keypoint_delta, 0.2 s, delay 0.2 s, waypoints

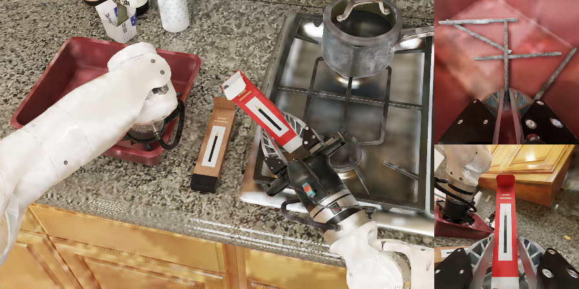R 47 696 567, -48 -20 85, 79 -53 31, 37. L -201 825 652, -18 90 39, 90 -1 43, 9. Camera 839, -6 79 60, 100 7 0

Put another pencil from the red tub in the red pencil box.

R499500500512493504492507496 L500500500490502494506502502
